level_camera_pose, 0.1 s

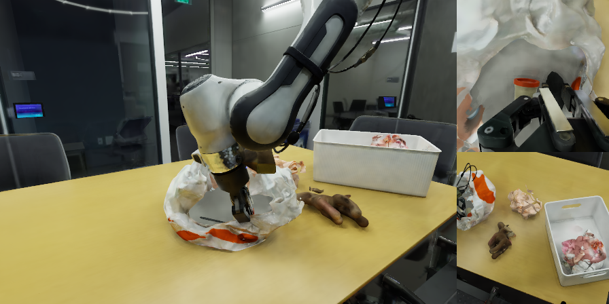R 48 312 538, 31 93 19, -6 22 -97, 20. Camera 351, 0 26 97, 100 0 0
R512578385531593519494522403020

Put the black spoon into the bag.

R512578384531593519495522403020
